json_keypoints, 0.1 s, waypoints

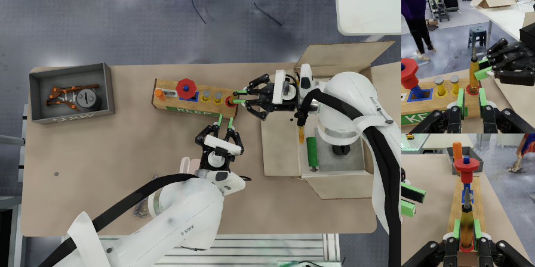R 642 -100 149, 9 94 -32, 100 -10 0, 22. L 566 -60 174, 91 -23 -35, -24 -97 1, 24. Camera 445 -2 904, 11 1 -99, 1 -100 -1
{"right": {"points": [630.7, -213.4, 186.8, 621.1, -98.0, 149.0, 662.5, -102.1, 148.9]}, "left": {"points": [456.3, -33.1, 215.7, 560.3, -81.6, 174.4, 570.8, -39.1, 174.0]}}

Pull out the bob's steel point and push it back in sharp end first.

{"right": {"points": [631.8, -213.4, 187.3, 632.8, -99.0, 149.8, 652.9, -101.0, 149.7]}, "left": {"points": [457.1, -36.5, 206.0, 564.2, -86.2, 175.2, 574.9, -43.6, 174.9]}}
